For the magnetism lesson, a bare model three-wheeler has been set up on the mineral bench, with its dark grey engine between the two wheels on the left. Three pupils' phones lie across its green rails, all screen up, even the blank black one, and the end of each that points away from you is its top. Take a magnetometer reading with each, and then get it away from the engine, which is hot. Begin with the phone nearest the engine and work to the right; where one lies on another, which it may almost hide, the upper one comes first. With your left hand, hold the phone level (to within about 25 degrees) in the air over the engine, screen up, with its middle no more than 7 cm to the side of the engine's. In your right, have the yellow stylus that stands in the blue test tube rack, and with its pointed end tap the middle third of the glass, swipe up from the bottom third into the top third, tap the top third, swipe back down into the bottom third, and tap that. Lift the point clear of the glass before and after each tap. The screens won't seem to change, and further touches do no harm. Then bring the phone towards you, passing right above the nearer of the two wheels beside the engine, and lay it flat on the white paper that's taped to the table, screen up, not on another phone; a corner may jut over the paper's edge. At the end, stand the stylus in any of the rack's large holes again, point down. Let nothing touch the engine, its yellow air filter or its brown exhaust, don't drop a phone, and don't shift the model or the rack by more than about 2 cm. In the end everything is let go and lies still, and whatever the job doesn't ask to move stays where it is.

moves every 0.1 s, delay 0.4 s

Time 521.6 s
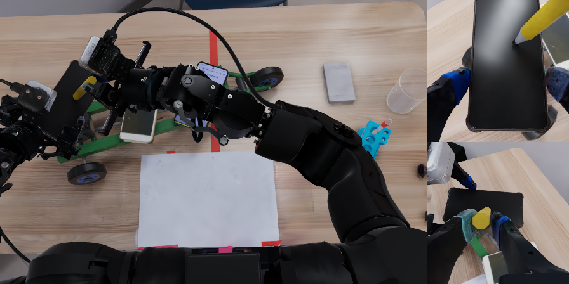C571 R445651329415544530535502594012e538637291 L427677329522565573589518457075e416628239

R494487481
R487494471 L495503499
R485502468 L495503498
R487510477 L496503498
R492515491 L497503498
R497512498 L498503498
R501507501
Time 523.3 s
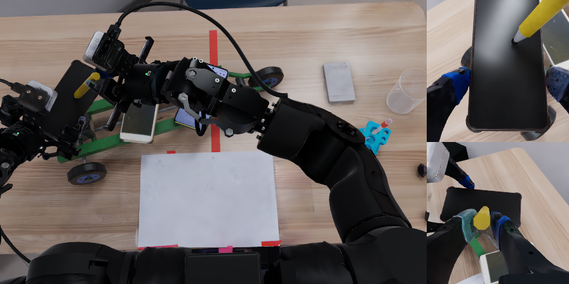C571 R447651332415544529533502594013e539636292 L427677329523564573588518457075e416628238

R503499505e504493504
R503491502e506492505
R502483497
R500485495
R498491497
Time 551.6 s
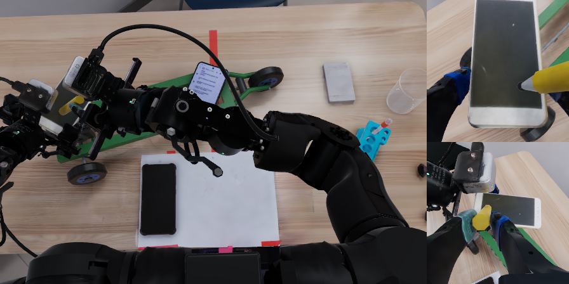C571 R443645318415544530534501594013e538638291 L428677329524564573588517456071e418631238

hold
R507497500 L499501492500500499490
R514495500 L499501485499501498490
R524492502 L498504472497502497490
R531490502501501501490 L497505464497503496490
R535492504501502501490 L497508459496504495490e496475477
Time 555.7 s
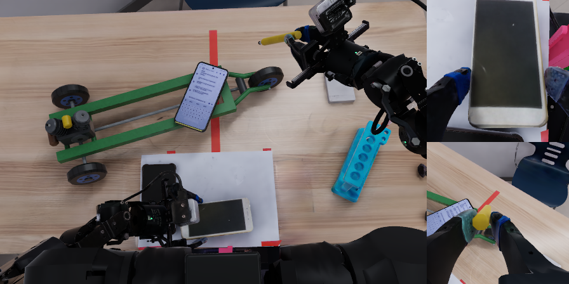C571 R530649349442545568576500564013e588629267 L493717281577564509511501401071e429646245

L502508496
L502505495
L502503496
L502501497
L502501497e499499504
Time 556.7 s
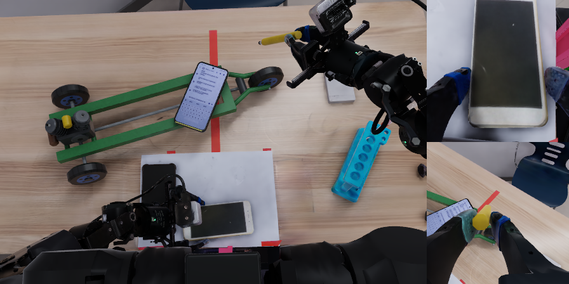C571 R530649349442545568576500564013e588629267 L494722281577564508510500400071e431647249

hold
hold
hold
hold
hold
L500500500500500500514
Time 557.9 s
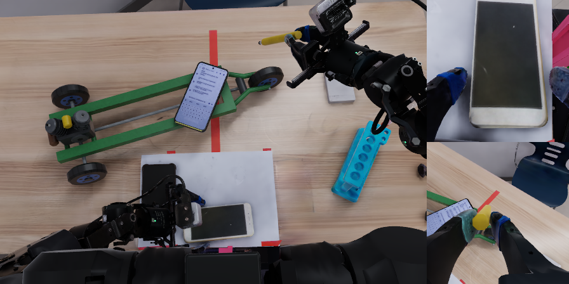C571 R530649349442545568576500564013e588629267 L494721280577563507510499400083e430647249

L499494500
L500487500
L500477500500500500509
L500470499500499500509
L500468504500497499505
L500469509500495499500
L499475518500491500500e490487502
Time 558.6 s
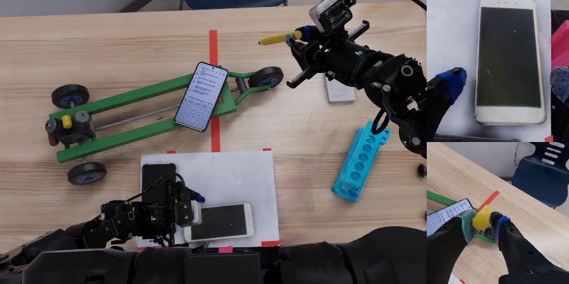C571 R530649349442545568576500564013e588629267 L494718281577564508510500400086e428645249

L499479523500488500500e493491504
L499485529500486501500
L499489532501485500500
L499492535501484500500
L500493534500484500500
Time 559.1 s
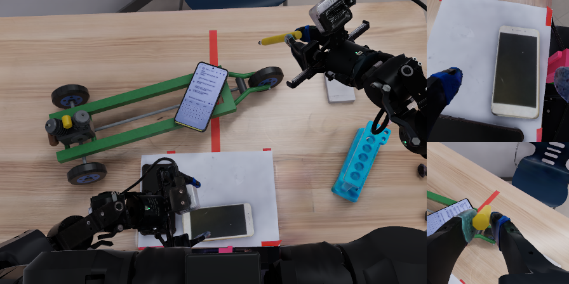C571 R530649349442545568576500564013e588629267 L493704286576563516521499402092e422639247

L501492534501484500500
L500492534501484500500
L501492534500484499500
L500492535501484499500
L499492535501484500500
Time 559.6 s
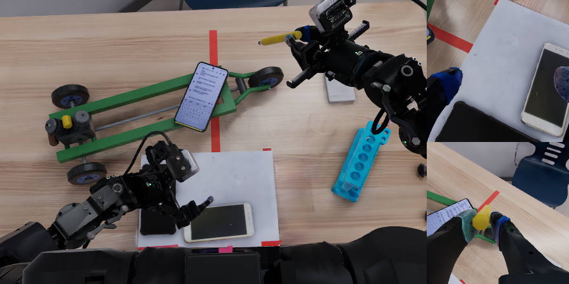C571 R530649349442545568576500564013e588629267 L491700302567565536548500412092e424640249

L499493534500484500500
L500493535500484500500
L499493534500484500500
L499493532500485499500
L499495527500487499500e519511509
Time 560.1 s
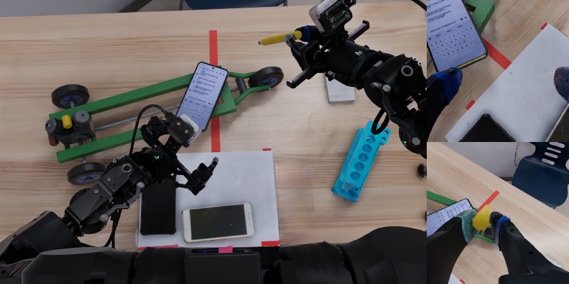C571 R530649349442545568576500564013e588629267 L491696319553565554571501429092e429645252

L500496522500490500500e517509507
L500498512500494500500
L499498510500495500500
L498499511500494500500
L499498512500495500500
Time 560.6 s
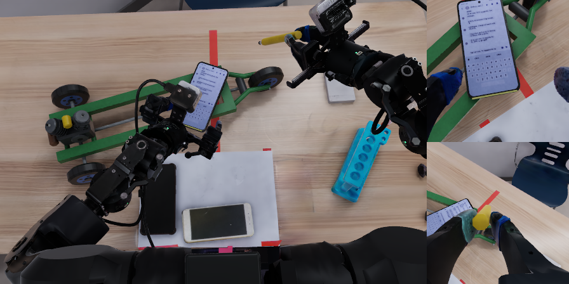C571 R530649349442545568576500564013e588629267 L490693334538565566586501450092e437650257

L499499510500496500500
L498498509500496501500
L499499508500496501500
L500498509500496500500
L499499507500496500500
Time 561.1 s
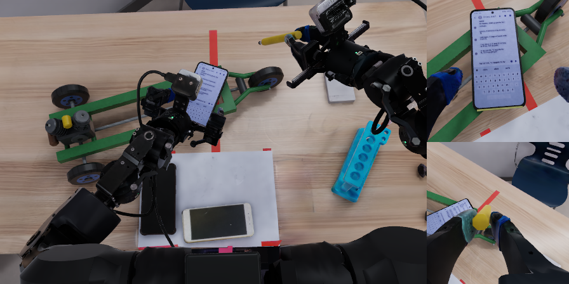C571 R530649349442545568576500564013e588629267 L490692339532565569590500457092e441652260

L499499505
hold
hold
hold
L498510501
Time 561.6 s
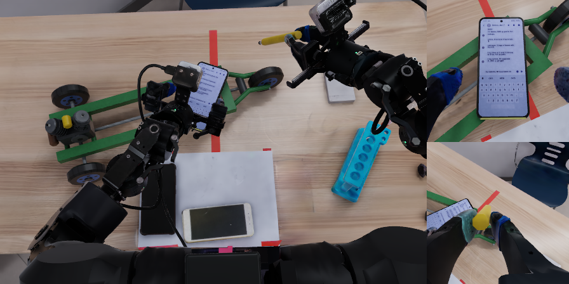C571 R530649349442545568576500564013e588629267 L490691343528564571593501463092e443652262

L498518501
L498526500
L498531499
L499530497
L500525496
L502516497
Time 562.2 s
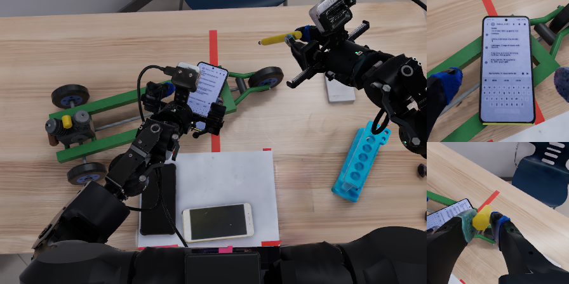C571 R530649349442545568576500564013e588629267 L489695345526564573593502465092e444653262

L501512497
L501506498499500500460
L501503498499500500460
L501502498500500500460
L501502498500500500460
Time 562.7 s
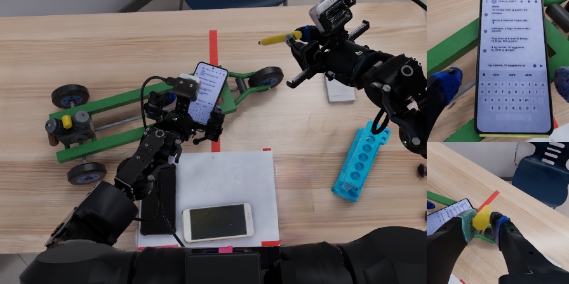C571 R530649349442545568576500564013e588629267 L488705345526564572594501465092e448654263

L501502498500500500460
L500502498500500500460
R490499496500497500490 L499494498
R480497493500495500490 L499486498
R469495490500493500490 L492475498
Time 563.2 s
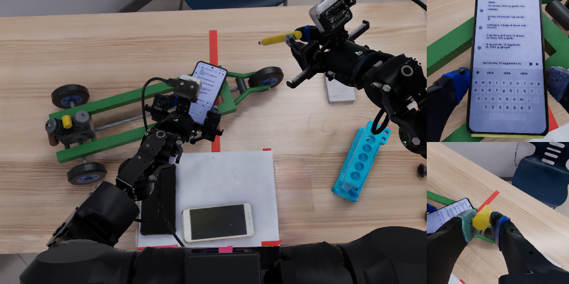C571 R530649349442545568576500564013e588630267 L488706345526564572594501465075e448654262

R464493490501492500490 L486467499502501500490
R466493490501493500490 L483466502503501500490
R466494490501493500490 L479472499503501501490
R464494489501492500490 L473476497503501502490
R467493490500493501490 L472480496503501502490
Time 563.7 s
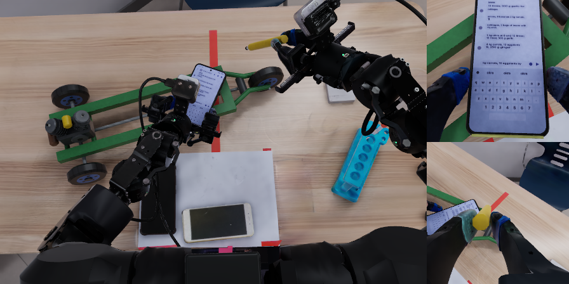C571 R522649347438546564572501569013e586631269 L486702342526567570593502464075e444653261

R467493490500493500490 L472481496503502501490
R465493490501493500490 L471481495503502501490
R466493489501493500490 L470481497503501502490
R468494489501493500490 L471481497504501502490
R466493489501492500490e478508512 L471480496504502502490e484485486
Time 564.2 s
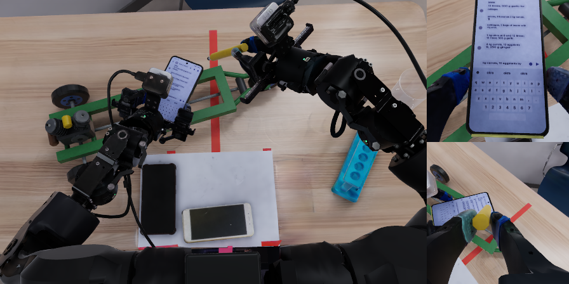C571 R506647341431546556563501578013e579635275 L474692340525566571593506462075e434648256

R467494490500493500490e478507512 L471482496503502502490
R468494491500493501490 L470483496503501502490
R467494491501493500490 L469483496503501502490
R469495490500494499490 L470485496503501502490
R468496491500494500490 L470487496503502502490
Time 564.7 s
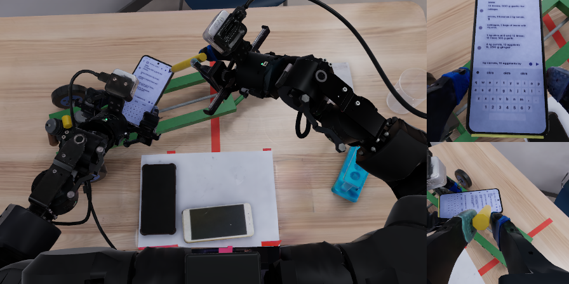C571 R488644335424546546552501585013e570638281 L458685336524566571591510460075e424641250

R467497492500494500490 L467489495502502502490
R468497491500494499490 L467490495
R468500493501495500490 L466492496502500502490
R468504496501496500490 L467494496503501502490
R470507496500496499490 L469495496
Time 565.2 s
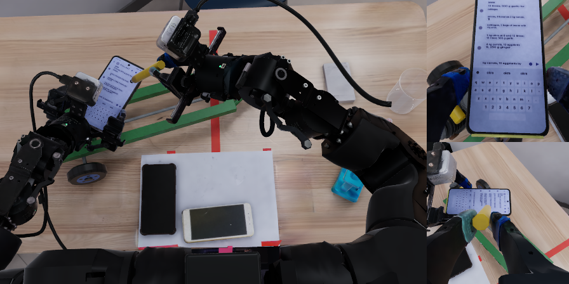C571 R472642330419545537542502591013e559638287 L444680333525565572589514457075e417631245

R482503498 L480496498
R486504499 L492495501
R485505500 L500494503
R485505499 L501493503
R488504500 L501493504
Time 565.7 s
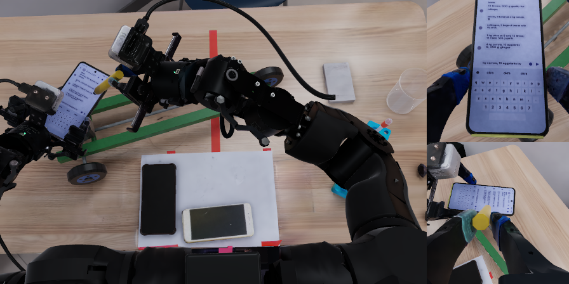C571 R457643327416545530535502594013e548638290 L428679329522565572588518457075e414622242

R491504501 L500493504
R492503500 L501494504
R493503501 L501495503
R493503500e498493505 L501497502
R493503500e498492506 L501497502
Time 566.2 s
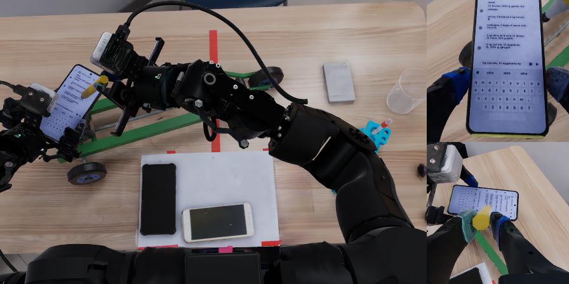C571 R451646327416545530534501594013e543638291 L427679328522566572588518457075e413621241

R495501501 L501498501
R497500501
R498499500
hold
hold
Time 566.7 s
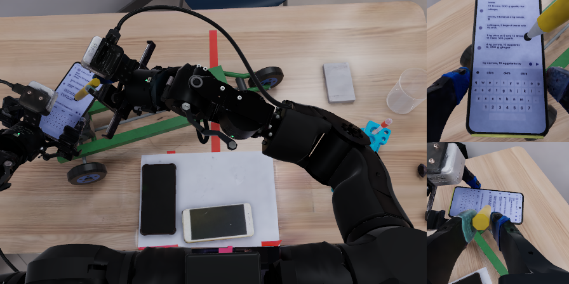C571 R448648327416545530534501594013e541637292 L427678329523565573588518457075e413621241

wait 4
R499502499
R498505498
R497508498
R498508498
R499509499
R499508500
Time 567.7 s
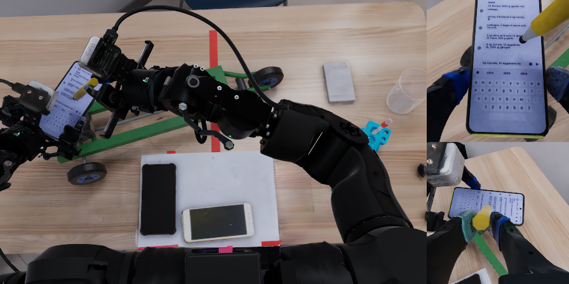C571 R447648327416545530534501594013e540636292 L427677329523564573588518457075e413621241

R499509500
R499508499
R499509498
R499509498
R500511498
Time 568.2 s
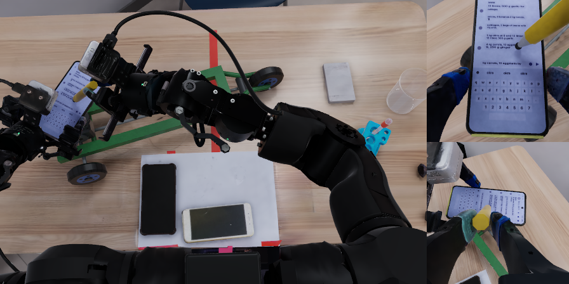C571 R446651327416545531535501594013e539637291 L427677329523564573588518457075e413621241

R500500500500500500490
R500500500
hold
R500502499
R501502499
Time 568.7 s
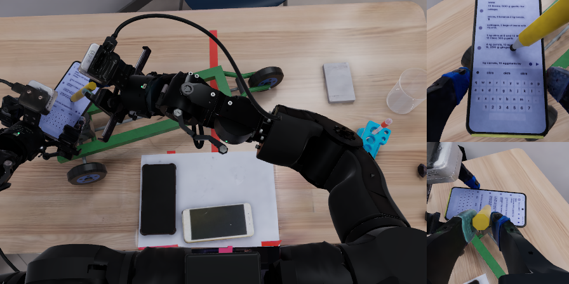C571 R445652327415543531535500594013e539638291 L427678329522565573589518457075e413621241

R501502500
R503493498
R505484496
R497487482
R490494473 L498501500
R488502470 L499501499
R490511480 L499502499
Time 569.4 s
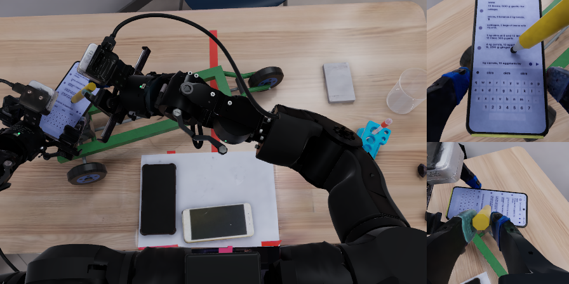C571 R445651326416545531535501594013e539638291 L428677329523564573588517456075e413621241

R493517493 L499502499
R497514499 L499502499
R500506500
R509504513
R515503526
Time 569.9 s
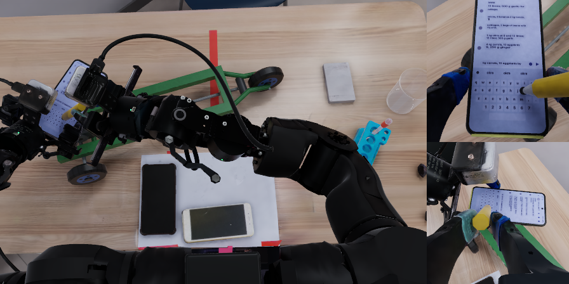C571 R442651317416544531535500594013e538639289 L427677329523564573588518457075e413621241

R520502535
R521502537
R518502532
R515501527
R513501521
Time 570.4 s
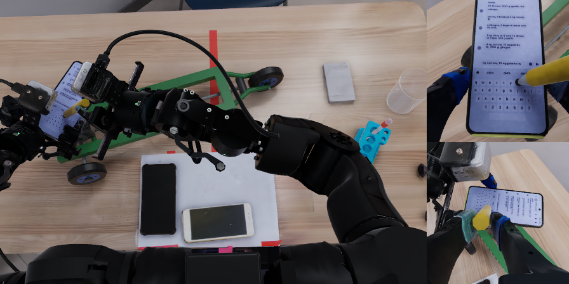C571 R444652322414543529532501595013e539639290 L427678329523564573589518457075e413621241

R510501517
R507500512
R505500508
R504491502
R503482497
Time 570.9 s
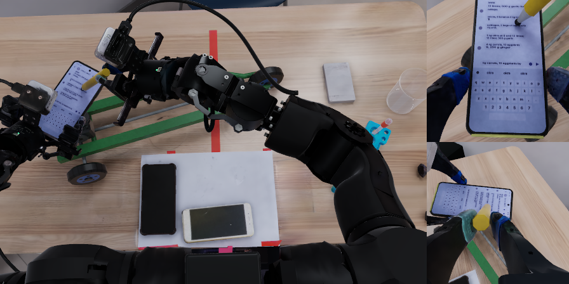C571 R450652333415543530533501594012e542636292 L427677329523564573589518457075e413621241

R501484498
R499490499e504495503
R500496501
R500497501
R500497500
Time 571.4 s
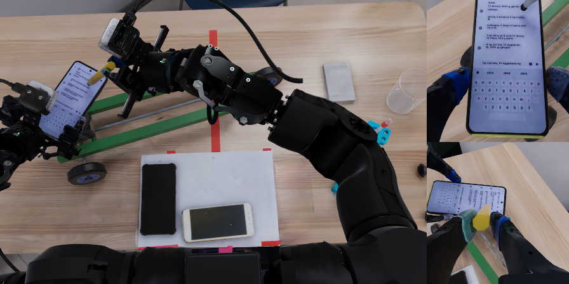C571 R452650335416545530535501594012e543635293 L427677329523564573588518457075e413621241

R500498500
hold
hold
hold
R499504500
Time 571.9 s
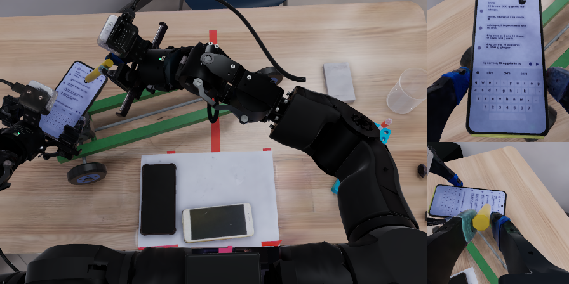C571 R452648335416545531534501594012e543634294 L427677329523564573588518457075e413621241

R497508499
R496518499
R496526500
R497520499
R499509498
R503489497 L503499500
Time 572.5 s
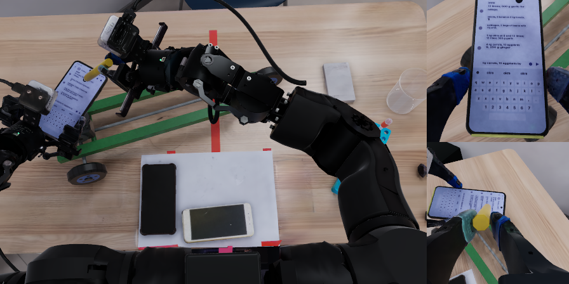C571 R452649336415543532535500594012e543634294 L427677329523564573588518457075e413621241

R506471496 L502499500
R503483498 L502499500
R499503503
R498523502 L499502499
R497528501 L499502499
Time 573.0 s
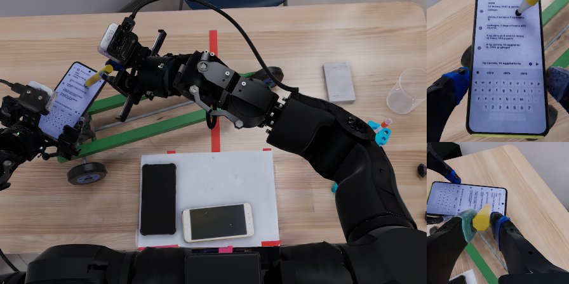C571 R451651335416545531535501594012e542635293 L427677329523564573588518457075e413621241

R496518497
R498509495
R492505483
R486504470
R482503462
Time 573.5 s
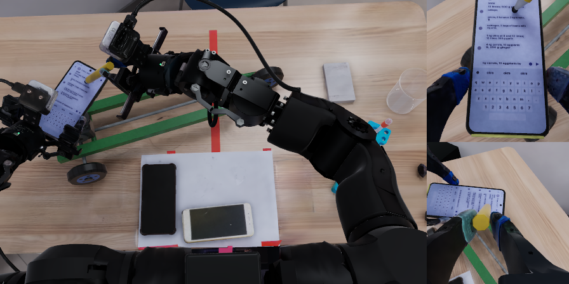C571 R451653336415543532535500594012e542635293 L427678329523565573588518457075e413621241

R482503462
R482503463
R483503463
R489504475
R495504488e495508492
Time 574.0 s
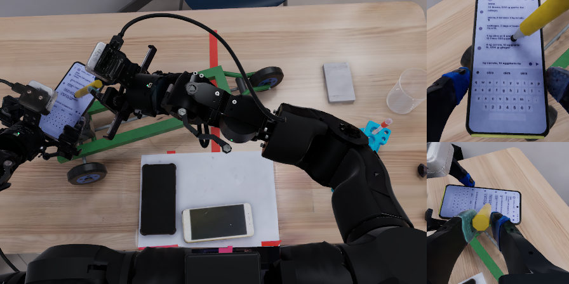C571 R446653327416543533536500593013e540637291 L427678329523565573588518457075e413621241

R502488497e499503498
R506474498
R503485502
R501505507
R500525505
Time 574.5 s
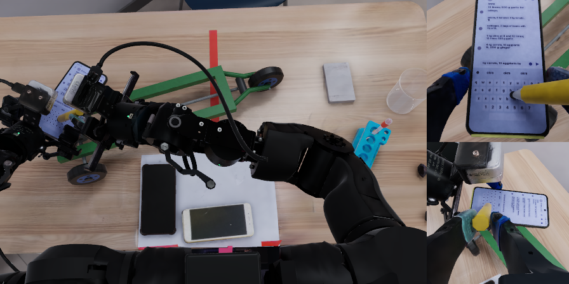C571 R441652316416544531535500594012e537640289 L427678329523564573588518457075e413621241

R498530502
R498521500
R500510500
R502509500
R504492497
